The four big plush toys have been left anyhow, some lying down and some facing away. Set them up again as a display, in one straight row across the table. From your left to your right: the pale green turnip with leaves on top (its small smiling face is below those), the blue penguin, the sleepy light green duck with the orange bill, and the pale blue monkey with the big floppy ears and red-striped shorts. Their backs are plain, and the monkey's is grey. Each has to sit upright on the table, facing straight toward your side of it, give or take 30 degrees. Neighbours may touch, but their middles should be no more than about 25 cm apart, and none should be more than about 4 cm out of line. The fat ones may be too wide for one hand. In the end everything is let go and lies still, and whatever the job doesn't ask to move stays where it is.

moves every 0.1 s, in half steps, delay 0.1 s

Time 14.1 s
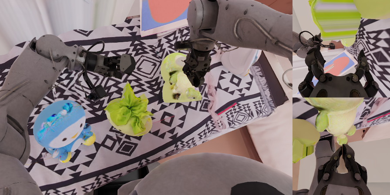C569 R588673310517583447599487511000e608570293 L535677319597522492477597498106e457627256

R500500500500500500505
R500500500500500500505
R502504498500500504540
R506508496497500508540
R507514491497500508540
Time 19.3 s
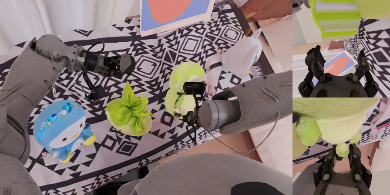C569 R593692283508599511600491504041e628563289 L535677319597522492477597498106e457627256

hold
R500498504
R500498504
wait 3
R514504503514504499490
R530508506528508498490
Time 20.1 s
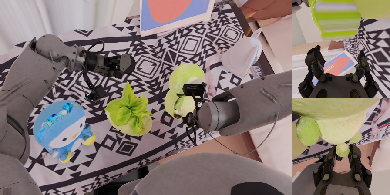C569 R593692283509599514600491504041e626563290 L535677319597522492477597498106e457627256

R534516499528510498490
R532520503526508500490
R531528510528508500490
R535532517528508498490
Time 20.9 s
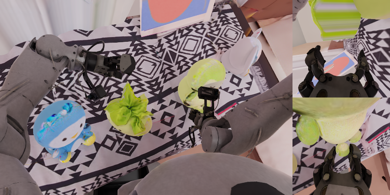C569 R606700295513582556599492488041e627583293 L535677319597522492477597498106e457627256

R525526536518506499490
R521524540514506499490
R520522552516504499490
R520520552516504499490
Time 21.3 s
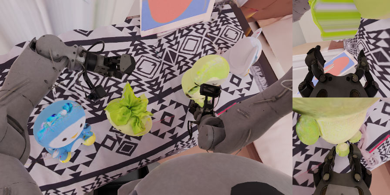C569 R610705305516573566598494483041e628591292 L535677319597522492477597498106e457627256

R514512529510502499490
R508510523506502498490
R506512527
R504512526504502500490
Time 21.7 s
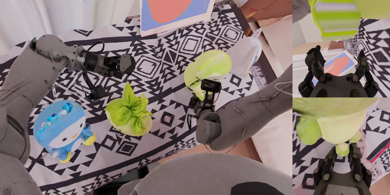C569 R613708312518568571598495481041e628594292 L535677319597522492477597498106e457627256

R502508522
R499506510
R499504510502500500490
R497506510
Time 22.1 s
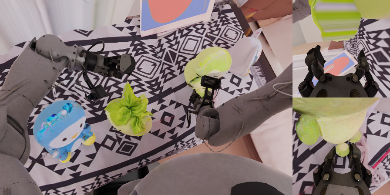C569 R614709316518567572598495480041e628595292 L535677319597522492477597498106e457627256

R497508510
R497506510502500502490
R497506510
R499506510
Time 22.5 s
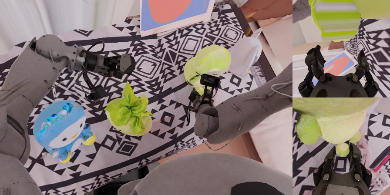C569 R614710318518566573598496480041e628596292 L535677319597522492477597498106e457627256

R497504508
R498502504
hold
hold
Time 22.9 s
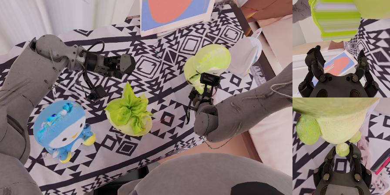C569 R614711320518566573598496480041e628596292 L535677319597522492477597498106e456627255

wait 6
R498502498502500500526 L506500476
R498504494502500500526 L510502451502498500500
R496486480500500500522 L511506437
R492470469498500500505 L511506441
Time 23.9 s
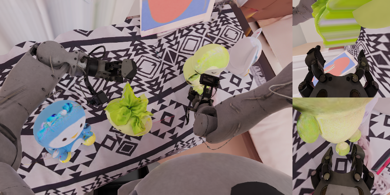C569 R613710318518565574598496480063e628597292 L537677314597522494478597500106e452627251

R494474477 L507502462
R497478484 L504502478
R497478482 L503502488
R497478482 L501504488
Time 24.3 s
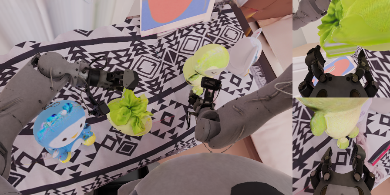C569 R612706314518566573598496480065e628594292 L538677307597522494478597499106e448627246

R499482486 L501504490
R499486490 L501502492
R499488490 L500502494
R501490492 L500502494
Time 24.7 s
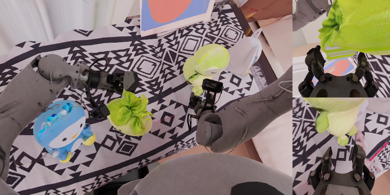C569 R611702311518566573598496480065e628592292 L538677305597522494478597499106e448627245

R501490492e488492503 L502502494
R501490492e484490505 L500502494
R498490494 L500502494
R500492496 L500504496
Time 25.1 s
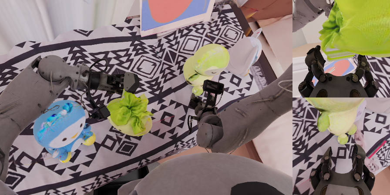C569 R611701309518566573598496479065e627591293 L538677305597522494478597499106e447627245

R502496498
hold
hold
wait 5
L500500500500498500460
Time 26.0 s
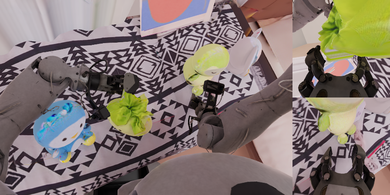C569 R611700309518566573598496480065e627590293 L538677304597523493477597499106e447627245

L500500500500498500460
L500500498500500502460
L498504498498500502460
L498504498500500502460
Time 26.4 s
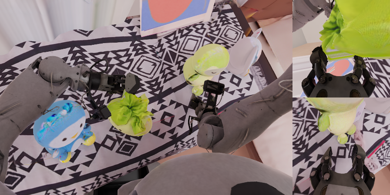C569 R611700309518566573598496480065e627590293 L539677305597522494478597499085e447627244

L498504498500500502460
L498504498
L498504500
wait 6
R480488502498494504511 L495488512
R459476505493486508511 L492470523
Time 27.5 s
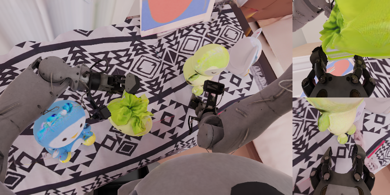C569 R610700309517566573598496480067e627589293 L539677305597523494477597499085e447627245

R445472508491482511506 L480472549502494498490
R441472509493482511500 L475478568502488496490
R449476508495486510500 L477488562502486498490
R442480503493482509500 L474488556502480498490
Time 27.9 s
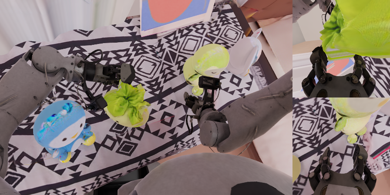C569 R600695310504571570600502492075e625581293 L534674313597524499476597497084e447626247

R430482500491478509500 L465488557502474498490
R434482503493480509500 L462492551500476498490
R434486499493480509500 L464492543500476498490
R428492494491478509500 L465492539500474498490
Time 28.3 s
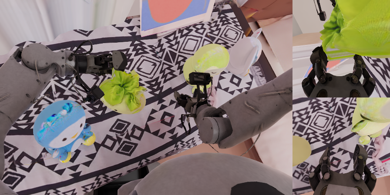C569 R587692309490576565599509506075e623575293 L527674324596523515477597494080e446625246

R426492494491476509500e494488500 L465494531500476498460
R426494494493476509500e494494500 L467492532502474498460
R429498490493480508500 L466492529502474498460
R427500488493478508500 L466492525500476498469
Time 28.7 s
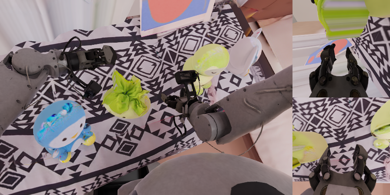C569 R573692307475579556596515522075e621573293 L519674331592523532479597490021e443625242

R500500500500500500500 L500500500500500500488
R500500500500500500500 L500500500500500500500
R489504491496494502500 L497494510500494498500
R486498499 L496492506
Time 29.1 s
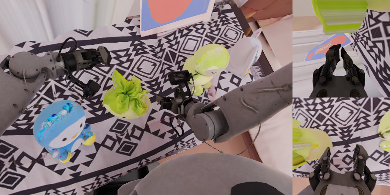C569 R569692306471580553595517526075e619572293 L517675332590524537479597489000e442624240

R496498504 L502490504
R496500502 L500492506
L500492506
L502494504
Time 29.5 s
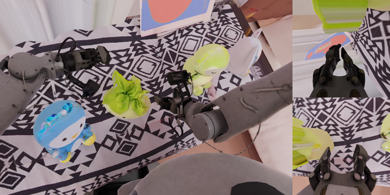C569 R567692305470580553594518528075e618572293 L516675332589524538479597488000e441624239

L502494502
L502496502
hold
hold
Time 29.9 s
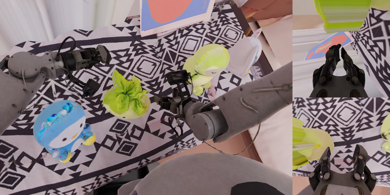C569 R567692305469579553594518528075e618572293 L516674332589523538480597488000e441624239

hold
hold
R505510486500496504474 L486474499495500510540
R512520475497490508475 L472448498492500519540
R525528464496490506485 L464430501494500522540
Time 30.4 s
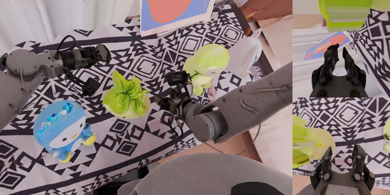C569 R566693304465578552593521531059e618573293 L515672332588529537475596485019e439622239

R520518477498494502500 L480454498497500512540
R510520473498492504500 L480454498497502512540
R505522466499488510500 L472450496490502519540
R509528461499488510500 L466430501492502521524
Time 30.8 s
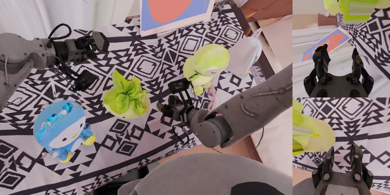C569 R567696298457576548589526538051e620577294 L509662332584542535464591479078e432613237

R512520475498494504500 L480452498497502512510
R498518478500494504500 L480454500497500512500
R478516474505490508500e504542500 L472450496490500519500
R473522464505488510500e502552500 L468428499492502521500
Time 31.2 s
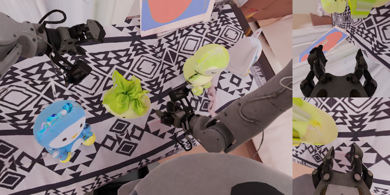C569 R566700293449573546584531544051e620583294 L503652331578553532453584474095e429605237

R486514475501494508500 L480452500497502514500
R481512482502496506500 L480454502497502514500
R467510485504496506500 L470448496490500519500
R460512479503494508500 L468434501494500520500
